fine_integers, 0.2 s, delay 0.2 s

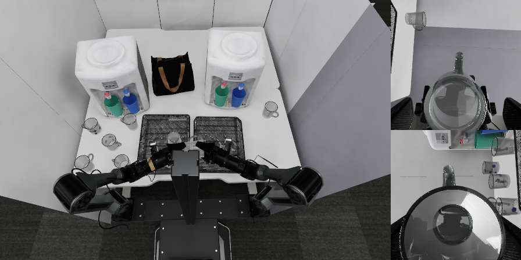R 194 -38 257, 46 89 -2, -4 0 -100, 70. L 187 31 260, 43 -91 -1, 3 0 100, 84. Camera -162 -4 1091, 47 -2 -88, -3 -100 1
19448,-3750,25689,-15490,4060,-3387,7031,18695,3087,25994,15478,3651,3240,8419

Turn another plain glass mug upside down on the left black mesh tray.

19455,-3754,25683,-15488,4072,-3379,2879,19088,1180,25700,15581,3936,3323,6599
